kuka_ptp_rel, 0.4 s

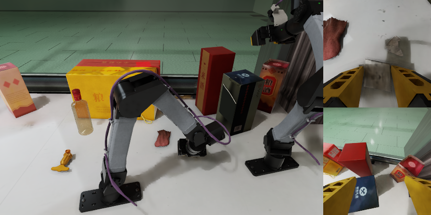R joints -19 68 102 -69 -15 -10, 282 -361 410, 83 -1 -55, -1 -100 0, 93. L joints -82 105 53 -22 -36 -63, 144 -20 13, 62 -15 -77, -23 -97 0, 54. Camera -433 238 619, 82 -19 -54, -22 -97 0

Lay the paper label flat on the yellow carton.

L: PTP_REL {A1 0.12, A2 -5.94, A3 6.18, A4 -8.16, A5 -2.10, A6 0.73}
L: GRIP(51.2)
